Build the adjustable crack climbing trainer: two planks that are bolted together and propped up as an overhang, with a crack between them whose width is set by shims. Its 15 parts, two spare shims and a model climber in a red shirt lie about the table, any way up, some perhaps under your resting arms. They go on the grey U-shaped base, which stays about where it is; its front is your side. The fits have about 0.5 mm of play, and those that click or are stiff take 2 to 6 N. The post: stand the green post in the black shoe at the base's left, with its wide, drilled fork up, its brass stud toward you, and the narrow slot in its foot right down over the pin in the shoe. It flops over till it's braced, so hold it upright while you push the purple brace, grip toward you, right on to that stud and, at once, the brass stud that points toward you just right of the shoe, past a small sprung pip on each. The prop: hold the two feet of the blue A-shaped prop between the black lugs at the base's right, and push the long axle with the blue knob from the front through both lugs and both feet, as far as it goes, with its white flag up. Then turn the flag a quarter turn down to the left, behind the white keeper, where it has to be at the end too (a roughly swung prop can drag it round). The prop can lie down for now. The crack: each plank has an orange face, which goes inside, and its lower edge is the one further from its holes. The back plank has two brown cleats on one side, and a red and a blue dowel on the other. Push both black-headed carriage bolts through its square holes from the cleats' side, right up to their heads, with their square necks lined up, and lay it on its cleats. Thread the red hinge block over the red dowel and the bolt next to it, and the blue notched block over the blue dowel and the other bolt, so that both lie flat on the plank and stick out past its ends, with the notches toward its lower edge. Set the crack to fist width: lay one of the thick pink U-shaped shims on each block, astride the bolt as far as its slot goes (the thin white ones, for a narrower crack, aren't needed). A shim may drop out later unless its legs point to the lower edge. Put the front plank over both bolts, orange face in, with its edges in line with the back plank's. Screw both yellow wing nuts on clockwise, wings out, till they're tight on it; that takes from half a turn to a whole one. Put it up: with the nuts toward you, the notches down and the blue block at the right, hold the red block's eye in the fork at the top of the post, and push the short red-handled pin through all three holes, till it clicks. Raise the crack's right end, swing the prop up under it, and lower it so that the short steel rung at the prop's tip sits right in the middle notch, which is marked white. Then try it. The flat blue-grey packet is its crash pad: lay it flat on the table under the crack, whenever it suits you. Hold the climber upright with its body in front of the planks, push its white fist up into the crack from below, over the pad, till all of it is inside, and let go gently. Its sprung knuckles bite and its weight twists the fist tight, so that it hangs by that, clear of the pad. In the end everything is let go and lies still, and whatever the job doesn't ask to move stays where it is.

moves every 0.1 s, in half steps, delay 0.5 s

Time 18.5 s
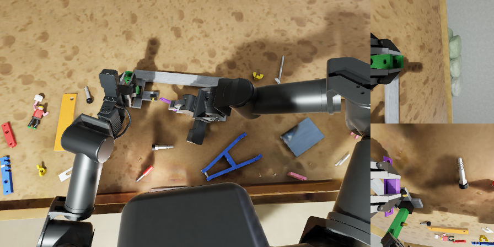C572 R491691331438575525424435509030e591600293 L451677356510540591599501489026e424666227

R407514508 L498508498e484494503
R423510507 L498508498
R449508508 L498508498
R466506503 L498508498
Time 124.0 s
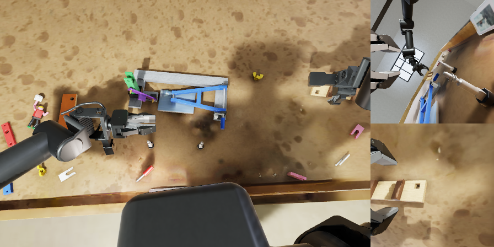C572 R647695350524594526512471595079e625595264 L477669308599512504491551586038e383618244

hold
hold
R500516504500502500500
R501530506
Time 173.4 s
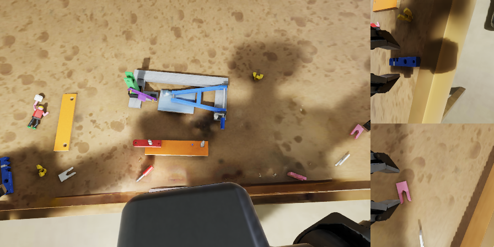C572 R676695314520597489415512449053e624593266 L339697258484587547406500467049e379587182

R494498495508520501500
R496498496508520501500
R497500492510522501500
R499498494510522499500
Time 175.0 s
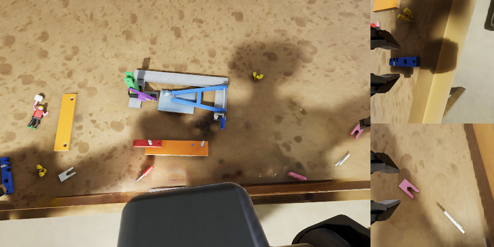C572 R672693311519598504402519510053e629594257 L339697258484586548406500467049e379587182

R499506494510520503500
R497508494510520505500
R496506496510520503500
R497508494508520503500
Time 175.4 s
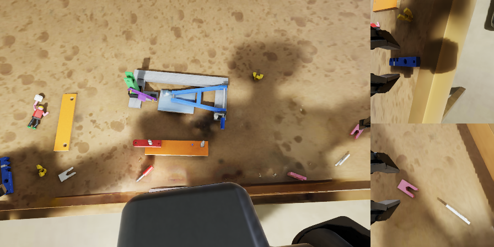C572 R672694310520598506405517525053e631595253 L339697258484586548406500467049e379587182

R495508494510520505500
R496508496510522503500
R497510494510524505500
R494512495512524505500
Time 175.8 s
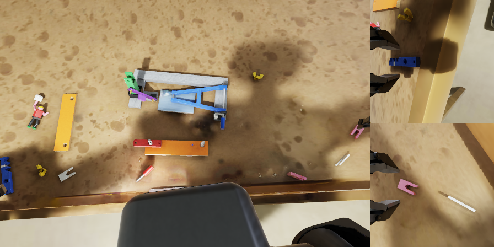C572 R671695309520598511410513542053e633597248 L339697258484586548406500467049e379587182

R497514492514526505500
R497512492510520505500
R496508496506514505500
R496504500504508502500
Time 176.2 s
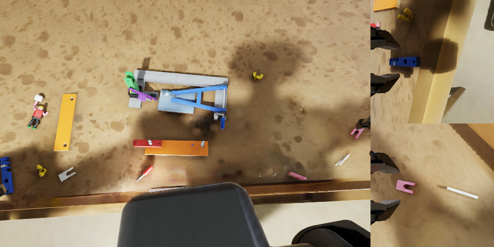C572 R671696309519597514417509555053e634599243 L339697258484586548406500467049e379587182

R500504496
R498502498
hold
hold
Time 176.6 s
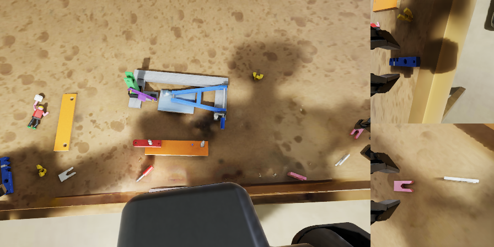C572 R670698309519597518427501569053e636601238 L339697258484586548406500467049e379587182

R500514498 L500516504
R502526498 L497530508498500502500
R502534496 L497540510
R502534496 L497542512
R503532494 L497538508
R504528496 L499532508
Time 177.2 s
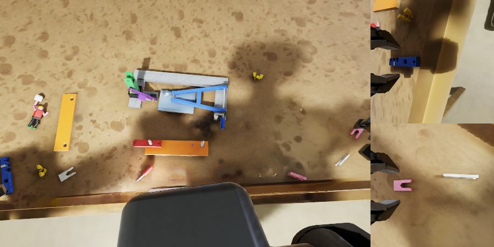C572 R670699308519596519428500570053e636601237 L339697258484586548406500467049e379588182

R504526496 L497528506
R504524496 L497526506
R502514496 L498516502
R502506496 L500506500
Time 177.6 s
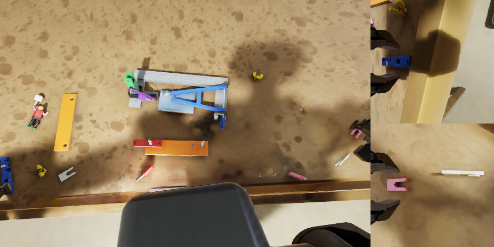C572 R670706309518596519428500570053e635601242 L338705260483587547406500467049e376592187

R500502498498500500460 L500502500500500500461
R500502498498500500460 L500502500500500500461
R500500498498498500472 L500502500500500500473
R500502498500498500486 L500502500500500500486
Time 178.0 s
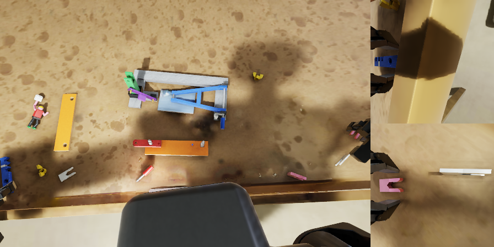C572 R671710309519596519428500570053e634601246 L338709261483587547406500467049e375594190

R500502498500500500486 L500502500500500500486
R500502498500500502486 L500502498500500500486
hold
hold
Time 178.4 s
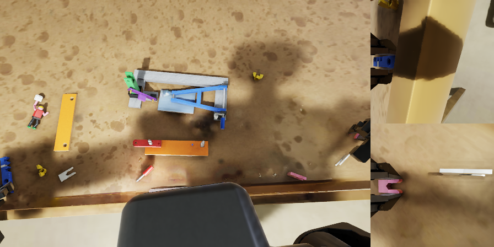C572 R671710309519597518428501570027e633601246 L338710261483587547406499467026e375594191

R498502496
hold
hold
hold
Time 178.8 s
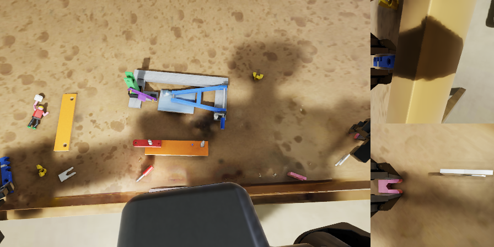C572 R671710309518597519428500570027e633600246 L338710261483587547406500467026e375594191

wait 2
R498486498 L502486498
R498470498 L502472500
R479464506502500500490 L514464503498506502490
R459466510504498502490 L530464505496510504490
R423464509503494506490 L552468505494514501490
R399460505501490506490 L564470504494518501490
R373456505501488510490 L558474505494518501490
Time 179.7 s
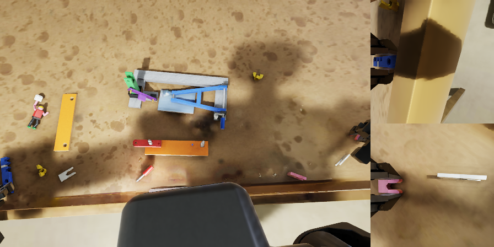C572 R671709307518597517428502569027e634601245 L338708261484587547406500467026e376593190

R363454502501488510490 L548478504496514502490
R361452500501486510490 L548478506496514502490
R364454498501486508490 L554478505494516501490e504474502
R366454498501488508490 L552478507494516501490e502474504
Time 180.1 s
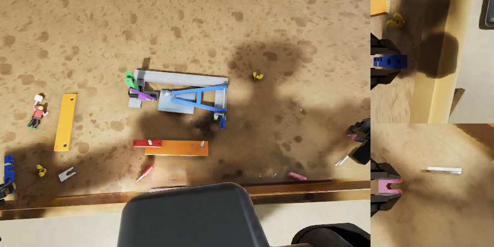C572 R657702306516598515425502566027e636603233 L348701262487589544403497477026e377590185

R364456496499488508490 L552482501494516501490
R364456494499486508490 L548482502496516502490
R362456494499486508490 L546482506496516502490
R364456492499486508490 L547482508496516502490
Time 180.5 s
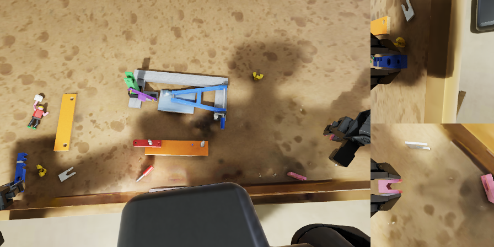C572 R629693304508599515419498559027e636606225 L359697264491590543401496488026e378586184

R364456492499484508490 L553480511496518502490
R366458492499486508490 L551482510496518502490
R370460493499486506490 L547484510496516502490
R392466493500488504490 L547484510496516500490e497490516
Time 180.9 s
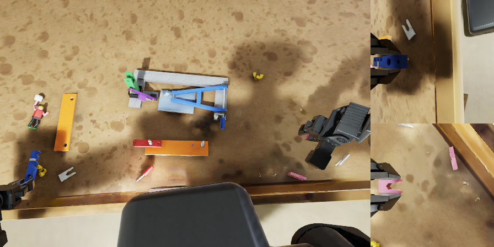C572 R601684302501599514415494552027e636606226 L369694264496592540400496500026e379583184

R410472494500488504490 L551484512496518500490e496490518
R438480497500492504490 L553486509496518500490
R460486499 L555486511496518500490
R482492502 L551486512496518502490
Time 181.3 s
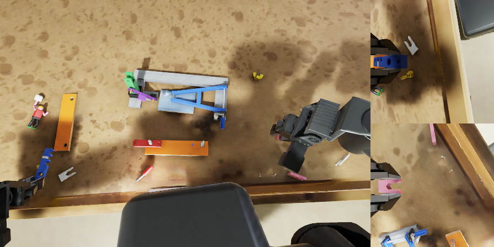C572 R573676300493599512411489544027e636601236 L380690266500593537401495512026e378583185

R494496505 L547488514498518500490
R497498506 L549488514498518500490
R499498506 L553488515498518500490
R500498504 L559486519498520500490
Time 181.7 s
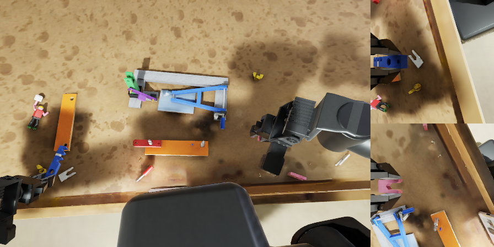C572 R559672298490599511409487540027e634595246 L390687268505594534403496524026e377582188

R500498504 L557486519498520500490
R500498504 L574484525500526498490e488522547
R500498504 L590484528498532498490
R500498504 L588488524496530498490
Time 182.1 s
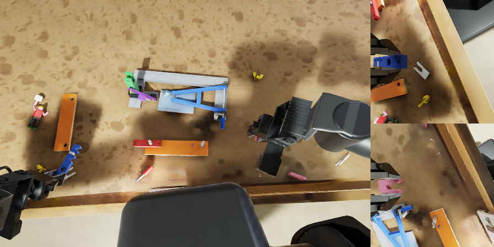C572 R558672298490599511409487539027e633595248 L399686270508595531406497534026e376584192

R500498504 L578490525500526496490
L562490523502522496490
L553492519500518498490
L551494516500518498490
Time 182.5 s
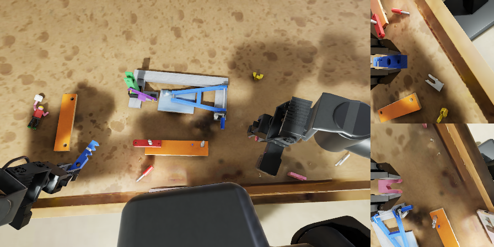C572 R558672298490599511409487539027e633595248 L413683273514595527413499549026e374589200

L553494519502518498490
L555494519500518498490
L556494521500518498490
L552496521502518496490
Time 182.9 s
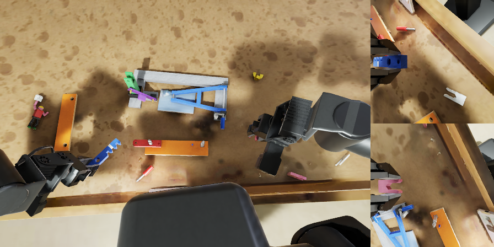C572 R558672299490599511409487539027e633594248 L429681277521595522424502565026e373599213

L549496518502516496490
L549498516502516498490
L555498519502518498490
L555500517500518496490
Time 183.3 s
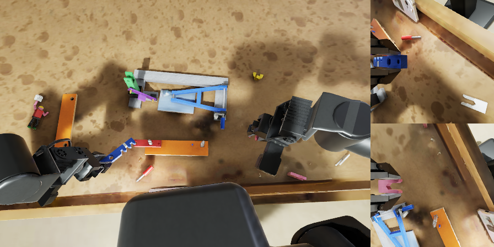C572 R558672299490599511409487539027e633594248 L440681280525595519433503574026e374606223

L555500517500518496490
L551500514502516498490
L549500514502516496490
L551502516502516496490
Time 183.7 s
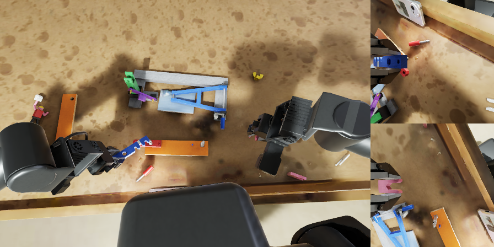C572 R558672299490599511409487539027e633594248 L449680283529594517441504581026e377611232

L557504515500518496490e528498551
L557504513500518496490e526492548
L549502516504516498490
L551502514504516498490
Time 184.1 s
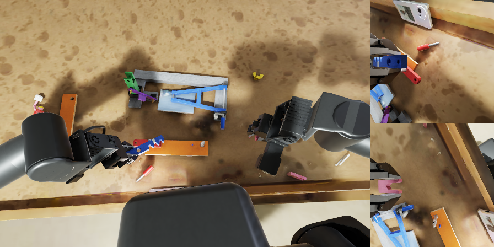C572 R558672299490599511409487539027e633594248 L459681287533593513451505587026e382616242

L555504513502516496490
L557504515503516494490e531494541
L559506515503516494490e531490541
L551506514502516496490
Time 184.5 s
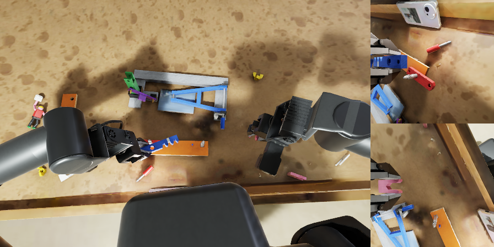C572 R558672299490599511409487539027e633594248 L470682289537592510462505593026e387617251

L551504512502514496490
L557506513502516496490
L565508514503518494490
L563510512505516494490
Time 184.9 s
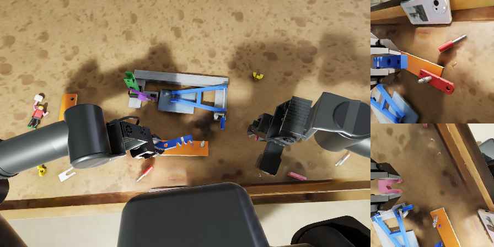C572 R558672299490599511409487539027e633594248 L482683292542591507473505596026e393617259

L561510511504516496490
L565512512503518494490
L569512512505518494490
L551510508502512496490
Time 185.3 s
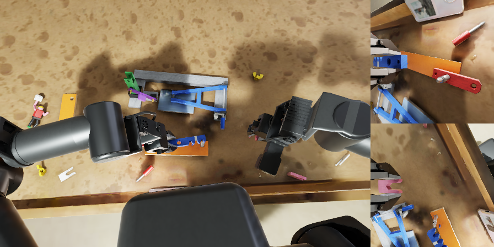C572 R558672299490599511409487539027e633594248 L493684295545589503485504599026e401618266

L536506505502508496490
L514502505
L504500500
hold
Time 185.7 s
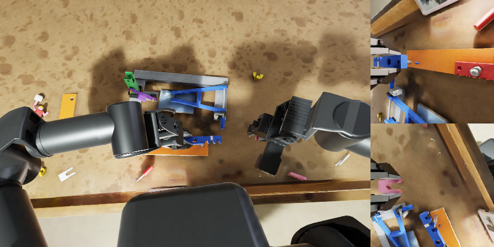C572 R558672299490599511409487539027e633594248 L506686298549587500497502600026e409619272

hold
L502504498500502502490
L504506496
L504506496
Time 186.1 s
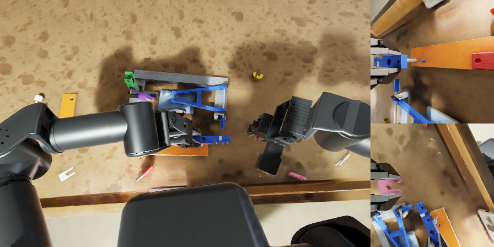C572 R558672299490599511409487539027e633594248 L512687299551586499502500600026e414619274

L500508500
L498512500
L500512500
L500510500
L500510500
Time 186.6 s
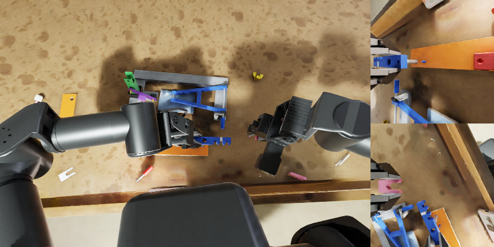C572 R558672299490599511409487539027e633594248 L513688298550586498503500600026e414620275

L500512500
L500512500
L500510500
L500510500
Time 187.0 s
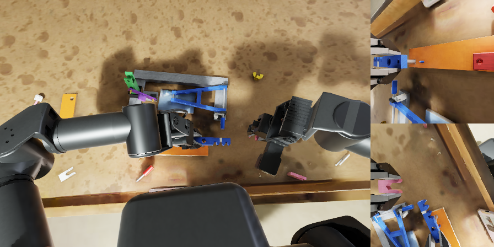C572 R558672299490599511409487539027e633594248 L513690298550587498503500600026e415620275

L500510500
L500512500
L500512500
L500510498
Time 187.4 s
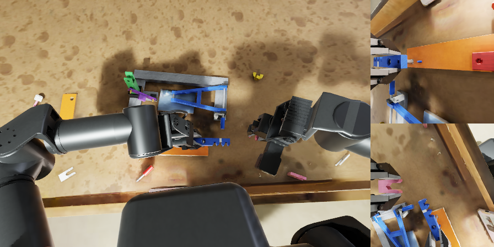C572 R558672299490599511409487539027e633594248 L513692298550587498503500600026e415621274

L500510498
L500510500
L500512500
L500510500
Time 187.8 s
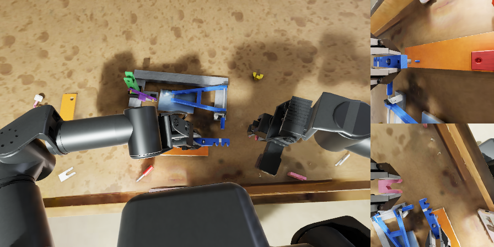C572 R558672299490599511409487539027e633594248 L513694298550587498503500600026e415622274

L500510498
L500510498
L500512500
L500512500
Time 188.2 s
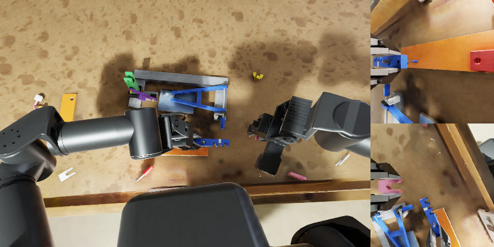C572 R558672299490599511409487539027e633594248 L513696298550587498503500600026e415623274

L500512498
L500510498
L500510500
L500510500
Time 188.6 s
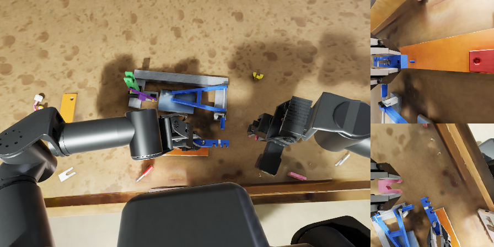C572 R558672299490599511409487539027e633594248 L513697298550587498503500600026e415623274

L500512500
L500512500
L500510498
L500510498
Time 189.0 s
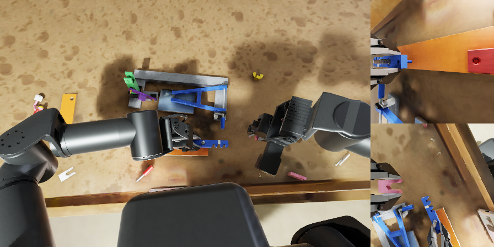C572 R558672299490599511409487539027e633594248 L513699298550587498503500600026e415624273

L500512500
L500512500
L500510498
L500506498
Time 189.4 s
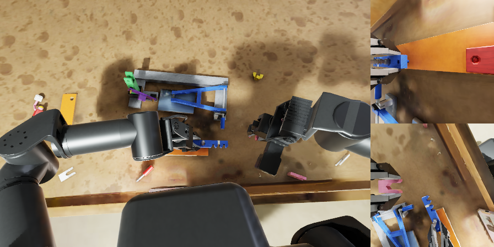C572 R558672299490599511409487539027e633594248 L513702298550587498503500600026e416625273

L498504498
L498504498
L500504498
L500504498
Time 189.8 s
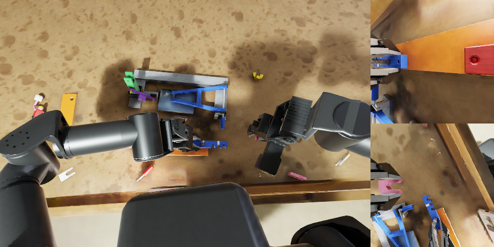C572 R558672299490599511409487539027e633594248 L513703298550587498503500600026e416626273

L498504498
L498504498
L498504498
L498502500
hold
L498502500500500500514
L498502500500500500514
L498502500500500500511
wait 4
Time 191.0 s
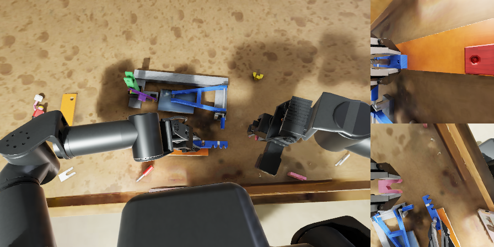C572 R558672299490599511409487539027e633594248 L513704298550587498503500600031e416626273

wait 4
R493504511502498500490 L498486500
R484510521502496498490 L494474499
R480514526502494496490 L488452503
R475518530502492496490 L480436504
R475518530502494496490 L463428505
R475518530502494496490 L448426503
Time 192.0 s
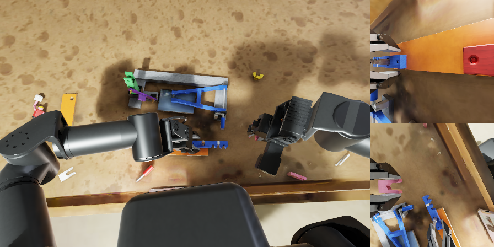C572 R558672299490599512409486539027e632594249 L513704298550587498503500600038e415626273

R473518528502492498490 L448446503
R473518528502494498490 L453462504
R471520528502494496490 L460476499
R469522529502492496490 L462482499
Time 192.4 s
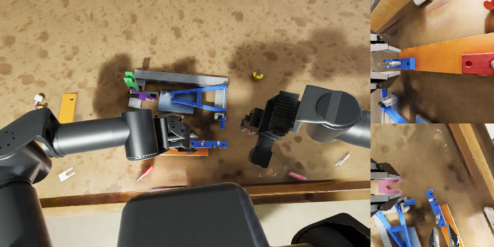C572 R554674306491599514407487535027e628590258 L509694297550587497503501600038e411621272

R468524527502492496490 L462488499
R468524523503492494490 L460492499
R466524517503490494490 L458498496
R467524515504490496490 L456502496
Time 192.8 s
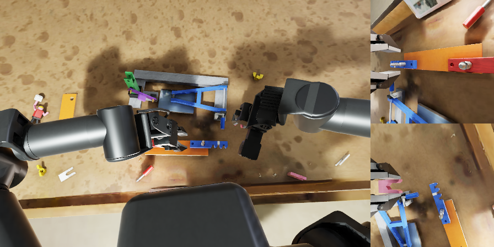C572 R548677312492598516406488531027e622587268 L500685297550587498503501600038e402615268

R467524509504492496490 L462508497
R468524501502492496490 L468512497
R464526495502490496490 L484508497
R465528491505490494490 L494504497
